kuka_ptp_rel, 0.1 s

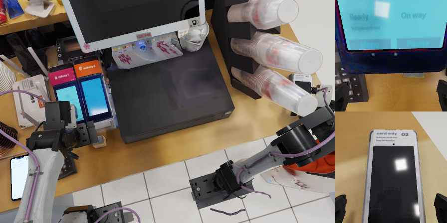R joints -80 113 60 -4 -44 -47, 188 -630 63, 75 -27 -60, -33 -94 1, 90. L joints -10 72 53 -53 -3 -9, 265 192 140, 32 0 -95, -1 -100 0, 90. Camera -26 -26 963, 33 -10 -94, -28 -96 0

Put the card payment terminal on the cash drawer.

R: PTP_REL {A1 -0.05, A2 0.11, A3 0.18, A4 -0.42, A5 -0.12, A6 -0.30}
